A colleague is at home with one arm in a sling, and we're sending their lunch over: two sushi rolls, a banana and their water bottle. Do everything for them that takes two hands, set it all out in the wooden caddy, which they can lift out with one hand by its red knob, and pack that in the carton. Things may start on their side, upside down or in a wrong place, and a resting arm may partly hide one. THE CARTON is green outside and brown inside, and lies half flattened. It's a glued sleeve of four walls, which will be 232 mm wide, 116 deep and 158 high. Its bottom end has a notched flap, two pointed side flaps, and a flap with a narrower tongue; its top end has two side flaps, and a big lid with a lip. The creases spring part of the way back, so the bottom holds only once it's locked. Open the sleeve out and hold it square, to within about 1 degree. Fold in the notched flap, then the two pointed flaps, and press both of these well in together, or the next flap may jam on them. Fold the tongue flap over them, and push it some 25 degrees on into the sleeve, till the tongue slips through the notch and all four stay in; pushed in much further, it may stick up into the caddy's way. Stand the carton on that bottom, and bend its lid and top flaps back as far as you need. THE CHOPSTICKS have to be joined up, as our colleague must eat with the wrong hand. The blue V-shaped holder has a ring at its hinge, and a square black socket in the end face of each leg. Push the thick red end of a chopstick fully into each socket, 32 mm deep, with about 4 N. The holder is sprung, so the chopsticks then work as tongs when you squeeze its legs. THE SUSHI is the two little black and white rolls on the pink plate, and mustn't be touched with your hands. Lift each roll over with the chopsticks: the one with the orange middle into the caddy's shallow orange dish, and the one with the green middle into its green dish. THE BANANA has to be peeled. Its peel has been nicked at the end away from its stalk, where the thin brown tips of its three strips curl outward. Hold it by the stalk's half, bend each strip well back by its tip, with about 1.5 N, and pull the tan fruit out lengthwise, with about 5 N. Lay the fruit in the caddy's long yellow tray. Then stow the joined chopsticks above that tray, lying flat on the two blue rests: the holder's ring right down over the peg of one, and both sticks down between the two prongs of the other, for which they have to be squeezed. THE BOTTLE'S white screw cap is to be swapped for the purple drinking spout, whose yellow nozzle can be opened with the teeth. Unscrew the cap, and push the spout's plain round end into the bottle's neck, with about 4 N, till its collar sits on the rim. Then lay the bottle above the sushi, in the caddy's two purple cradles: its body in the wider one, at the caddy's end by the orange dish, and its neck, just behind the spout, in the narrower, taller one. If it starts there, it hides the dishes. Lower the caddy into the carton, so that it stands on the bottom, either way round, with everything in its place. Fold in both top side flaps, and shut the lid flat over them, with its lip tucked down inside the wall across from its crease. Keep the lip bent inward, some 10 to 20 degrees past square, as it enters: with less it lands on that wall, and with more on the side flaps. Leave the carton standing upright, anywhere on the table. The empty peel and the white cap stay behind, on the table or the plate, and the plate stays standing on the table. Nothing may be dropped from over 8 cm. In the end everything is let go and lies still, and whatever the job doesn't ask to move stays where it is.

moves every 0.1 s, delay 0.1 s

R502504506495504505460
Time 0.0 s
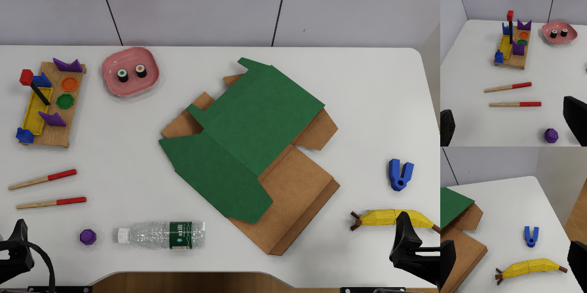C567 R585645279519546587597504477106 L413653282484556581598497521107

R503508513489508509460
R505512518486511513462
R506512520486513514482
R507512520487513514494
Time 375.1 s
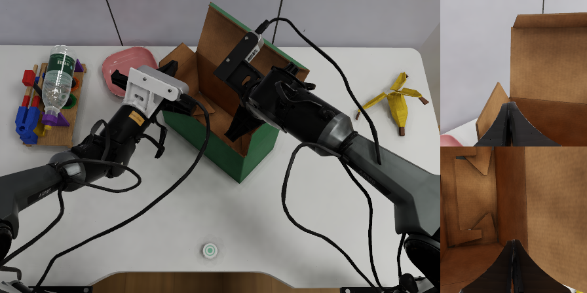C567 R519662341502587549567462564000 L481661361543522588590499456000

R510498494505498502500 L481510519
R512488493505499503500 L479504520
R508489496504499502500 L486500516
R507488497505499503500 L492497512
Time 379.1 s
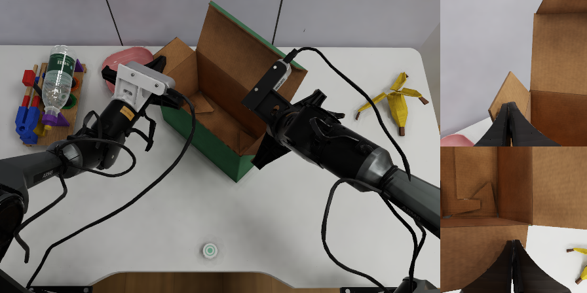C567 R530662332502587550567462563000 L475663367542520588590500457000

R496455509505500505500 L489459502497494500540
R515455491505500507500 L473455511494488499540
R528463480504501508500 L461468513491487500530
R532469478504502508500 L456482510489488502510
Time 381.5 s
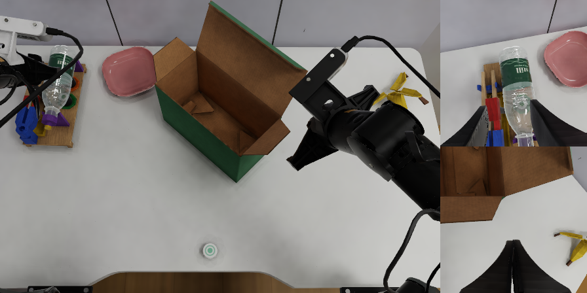C567 R542644324494584554573467560000 L408665365497581559600507496042

R498498502 L490509491492499495500
R498498502 L492508491493499496500
R498497502 L494507492493500496500
R498498502 L495506493494500496500
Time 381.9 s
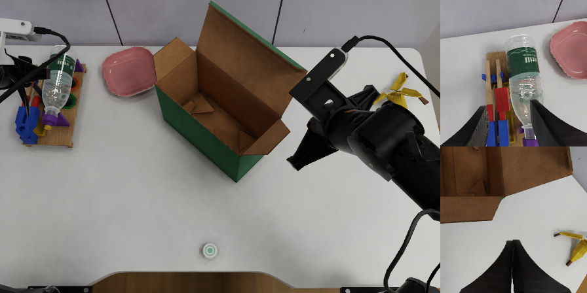C567 R542644324494584554573467560000 L404667363498584554600504497042

R498498502 L494505493494500496500
R498498502 L495505493494499496500
R498498502 L497505494495500497500
R498498502 L500504495496500498500
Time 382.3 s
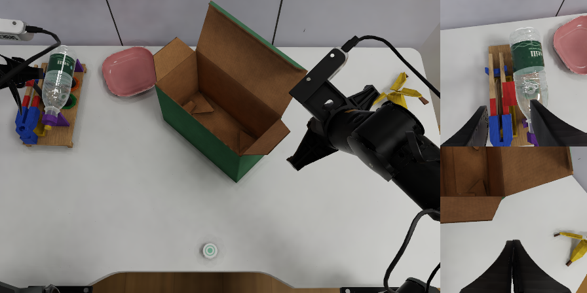C567 R541644324494584554573467560000 L401668362500587550600500498042

R499498502 L501503495497500498500
L502502496
L502502496
L503502496
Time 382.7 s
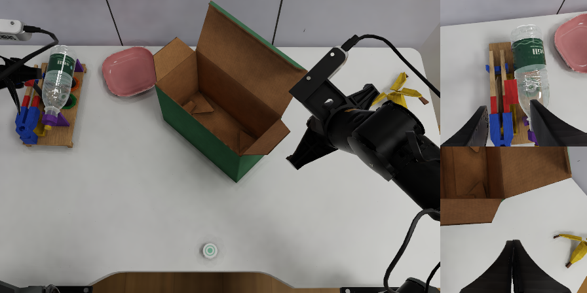C567 R541644325494584554573467559000 L401668362501587549600500499042

L503502496
L503502496
L503502496
L503502496
L502501497
L501501498
hold
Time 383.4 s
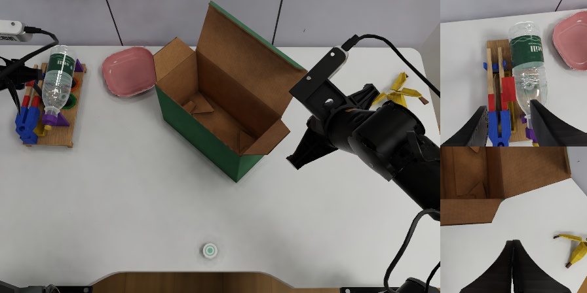C567 R541644325493584554573467560000 L402669361502588547600499499042

hold
hold
L500509505
L500517509
L500516510
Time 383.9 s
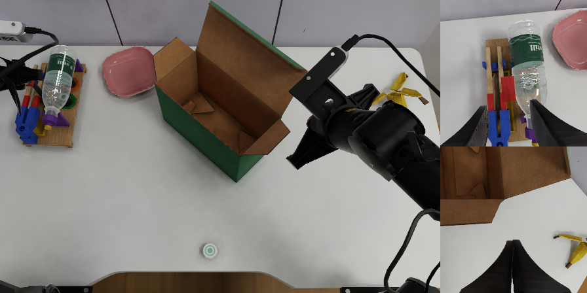C567 R541644325493584554573467559000 L402670362502588547600498499042

L500515511
L500513510
L501512510
L502511509
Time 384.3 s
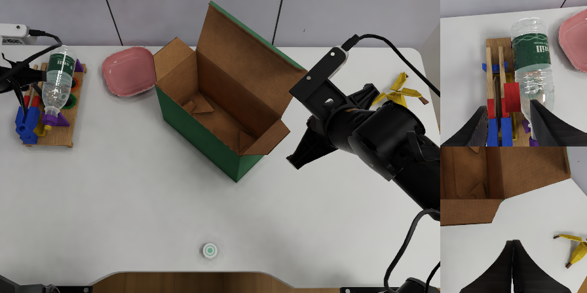C567 R541644325493584554573467559000 L401675364502589546600498500042

L503508507
L503507507
L503507507
L503508507
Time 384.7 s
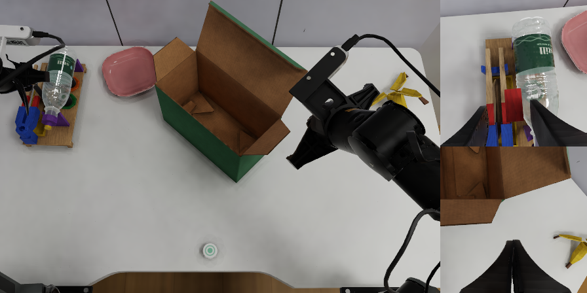C567 R541644325493584554573467559000 L401679366502589546600498500042

L503507507
L503504506
L503502504
L502500504502501501460
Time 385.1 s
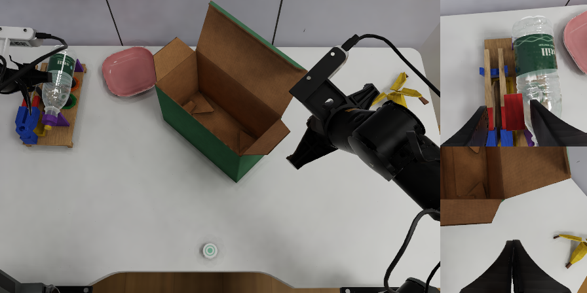C567 R541644325493584554573467559000 L401681367502589546600498500042

L502500504502501501460
L502500503502501501474
L501500503502500501485
L500500503502500501485
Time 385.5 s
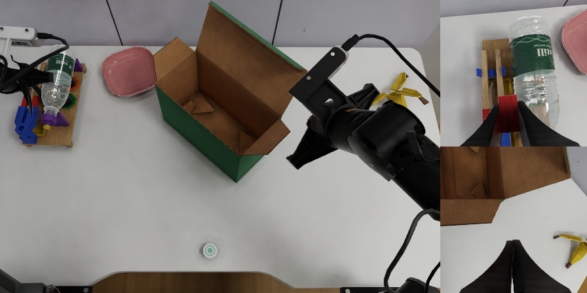C567 R541644325493584554573467559000 L401681367502589546600498499016

L500500503502500501485
L500500503
L500500503
L500500503
L500500503
L500500502
L499499502
L499499502
L499500502
L499500502
L499499502
L499499502
L499500502
L499499502
L499499502
L499499502
L499499502
L499500502
L499499502
L499489502
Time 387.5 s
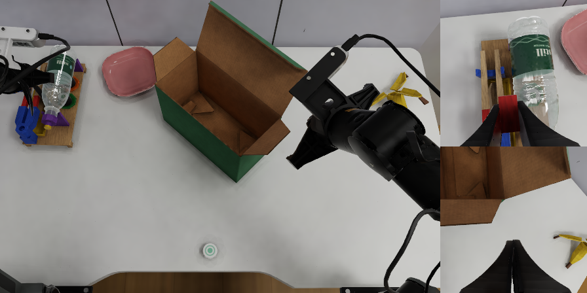C567 R541644325493584554573467559000 L402681367502588547600498498016

L499479501
L502470500501497500490
L505462498501495500490
L513465494502488501490
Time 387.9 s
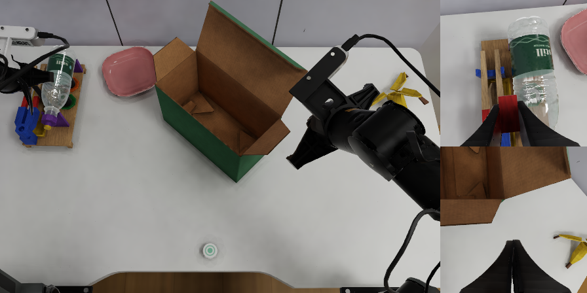C567 R541644325493584554573467559000 L402680367502590544600497500016

L520468492504482501490
L524472491505477501490
L523477489505475501490
L522479490506475501490
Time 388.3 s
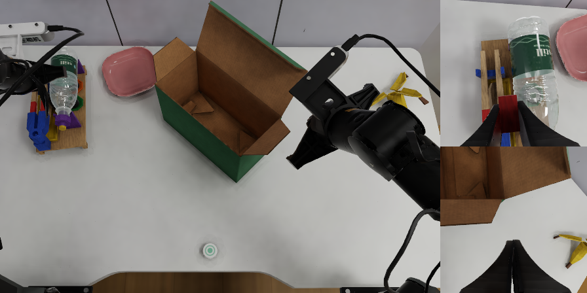C567 R541644325493584554573467559000 L410677363492591541597498523016

L521480489506475502490
L521480488505475502490
L520480487505474501490
L520481486505474501490
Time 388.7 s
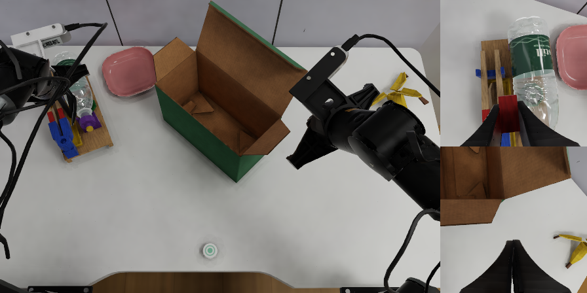C567 R541644325493584554573467559000 L417677359481590539589499545016

L518483486505474502490
L510483491504482502490
L502490496504488503490
L498496501503493503490
